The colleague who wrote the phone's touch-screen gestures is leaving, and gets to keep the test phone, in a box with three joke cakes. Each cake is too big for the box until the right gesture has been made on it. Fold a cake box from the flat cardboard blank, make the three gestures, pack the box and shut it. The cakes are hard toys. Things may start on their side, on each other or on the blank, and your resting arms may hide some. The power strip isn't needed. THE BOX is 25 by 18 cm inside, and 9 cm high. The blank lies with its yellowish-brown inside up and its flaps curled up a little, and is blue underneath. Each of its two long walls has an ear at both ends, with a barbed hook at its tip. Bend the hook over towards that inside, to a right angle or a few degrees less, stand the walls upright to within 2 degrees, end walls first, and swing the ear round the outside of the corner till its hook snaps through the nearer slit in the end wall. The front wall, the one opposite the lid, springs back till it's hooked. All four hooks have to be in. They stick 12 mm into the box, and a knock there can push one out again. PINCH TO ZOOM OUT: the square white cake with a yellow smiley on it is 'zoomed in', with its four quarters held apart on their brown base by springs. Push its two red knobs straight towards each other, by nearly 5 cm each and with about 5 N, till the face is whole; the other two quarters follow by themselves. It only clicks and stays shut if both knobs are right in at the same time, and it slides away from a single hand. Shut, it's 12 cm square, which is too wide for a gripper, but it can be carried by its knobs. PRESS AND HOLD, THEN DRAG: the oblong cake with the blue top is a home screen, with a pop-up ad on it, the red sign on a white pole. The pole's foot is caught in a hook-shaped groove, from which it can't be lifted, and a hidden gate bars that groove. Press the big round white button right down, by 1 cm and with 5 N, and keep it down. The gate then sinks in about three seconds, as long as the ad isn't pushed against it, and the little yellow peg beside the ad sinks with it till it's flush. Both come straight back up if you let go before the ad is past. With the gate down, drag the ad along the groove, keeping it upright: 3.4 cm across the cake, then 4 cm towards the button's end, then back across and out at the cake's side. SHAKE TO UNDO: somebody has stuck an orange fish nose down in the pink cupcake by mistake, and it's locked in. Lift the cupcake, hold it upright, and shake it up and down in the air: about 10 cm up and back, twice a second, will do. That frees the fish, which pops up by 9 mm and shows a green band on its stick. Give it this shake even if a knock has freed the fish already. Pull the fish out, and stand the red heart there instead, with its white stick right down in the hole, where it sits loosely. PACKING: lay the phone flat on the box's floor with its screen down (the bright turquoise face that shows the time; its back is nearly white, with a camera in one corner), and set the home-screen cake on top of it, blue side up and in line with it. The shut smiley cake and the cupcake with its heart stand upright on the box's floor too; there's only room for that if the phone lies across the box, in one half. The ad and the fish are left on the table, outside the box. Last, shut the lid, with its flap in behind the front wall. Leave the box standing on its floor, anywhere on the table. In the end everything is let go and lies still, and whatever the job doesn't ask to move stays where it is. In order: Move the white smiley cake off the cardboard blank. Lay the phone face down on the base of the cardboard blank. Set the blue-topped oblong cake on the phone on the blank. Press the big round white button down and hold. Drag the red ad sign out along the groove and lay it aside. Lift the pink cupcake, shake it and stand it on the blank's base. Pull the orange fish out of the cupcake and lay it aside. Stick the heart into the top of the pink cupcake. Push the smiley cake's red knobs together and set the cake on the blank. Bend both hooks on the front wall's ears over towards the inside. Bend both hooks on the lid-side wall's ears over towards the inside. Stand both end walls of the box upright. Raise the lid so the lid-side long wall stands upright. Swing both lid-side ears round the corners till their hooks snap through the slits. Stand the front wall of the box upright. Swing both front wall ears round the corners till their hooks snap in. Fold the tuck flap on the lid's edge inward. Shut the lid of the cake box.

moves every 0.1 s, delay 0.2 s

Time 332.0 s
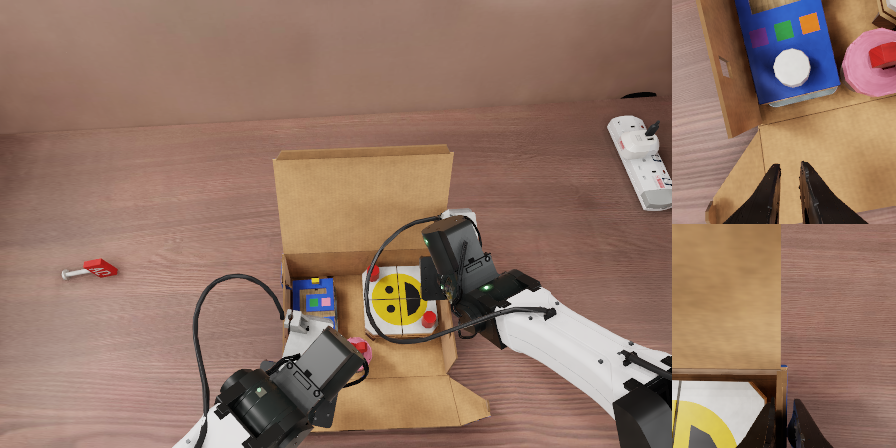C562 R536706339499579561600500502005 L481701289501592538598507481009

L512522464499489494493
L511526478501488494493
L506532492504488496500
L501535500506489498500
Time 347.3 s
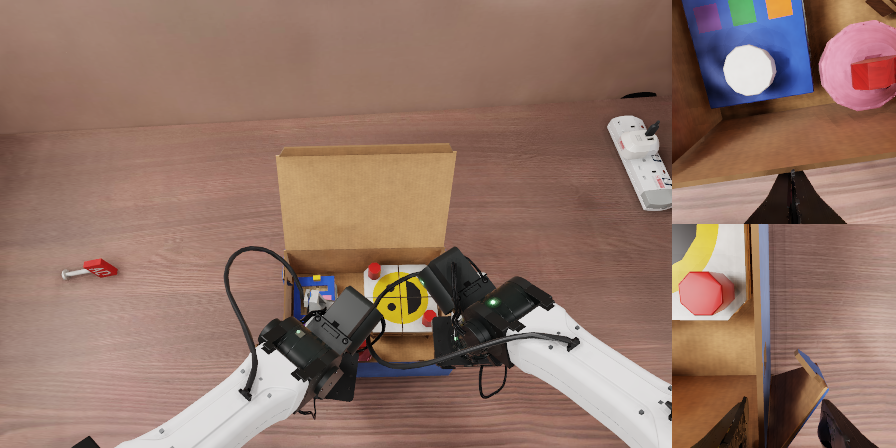C562 R539707304503599517600497499032 L487707296502598518599501486000

R489497502500498503495
R490496501500498503500
R491495501501498503500
R490495501501498504500
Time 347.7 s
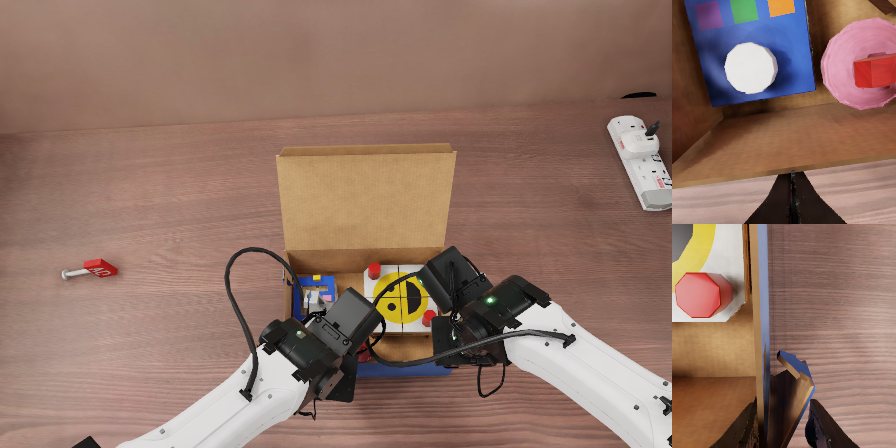C562 R539707304504599516600496499021 L487708296501598518599502486000

R490495501501498504500
R490495500500498504500
R490495500500498504500
R490495501501498503500
R490495501501498503500
R490495501501498504500
R490495501501497504500
R490495500501497504500
R490495500500497503500
R490495501501497503500
R490495501501497504500
R486493501501496505500
R482491501501495507500
R482491502501495507500
R483491502501496506500
R487493501501497505500
R491495501501498503500
R491495501501498503500
R491495501501498503500
R490495501501497504500
R490495500501497504500
R490495500500497504500
R490495500501497503500
R490495501501497503500
R490495501501497503500
R490495501501497504500
R490495500501497504500
R490495500500497504500
R490495500500497503500
R490495501501497503500
R490495502501498504500
R490495501501497504500
R491495501501497504492
R491495501501497503492
R492495501501498503491
R493495503501498502494
R494495503501498502489
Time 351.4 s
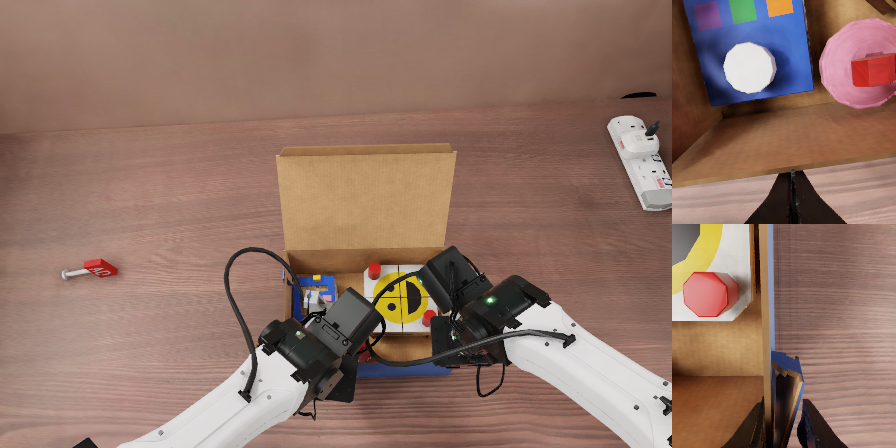C562 R538707304502599516600498499012 L487707296502598518599501486000

R494495503501498501491
R495495504502499501495
R495495504502499501495
R495495504502499501495
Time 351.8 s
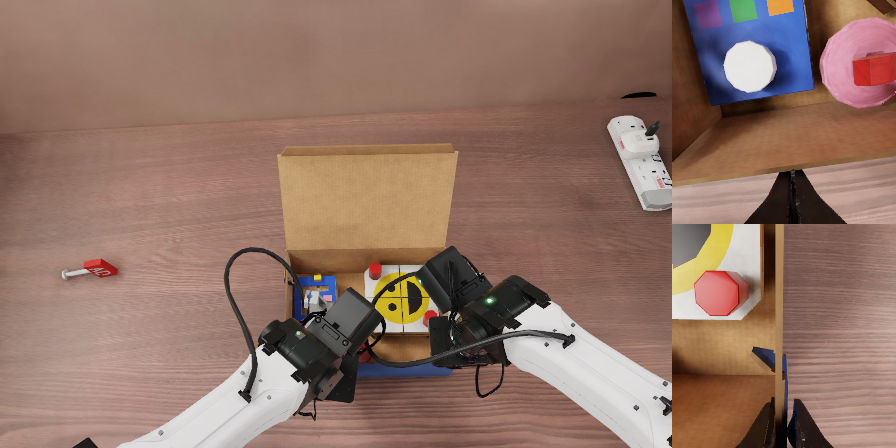C562 R538707304501599515600499500005 L487707295502598518599501486000

R496495504
R496495504
R495495504
R495495504
R495495504
R495495504
R496495504
R496495504
R496495503
R496495504
R496495504
R496495504
R496495504
R498497502501499500495 L502489498501500499500
R499499500500500500495 L504477496502500498500
R501501499 L502470496503496497514
R502503497499501500495 L503465501504492496507
R501502498 L498470507504481496512
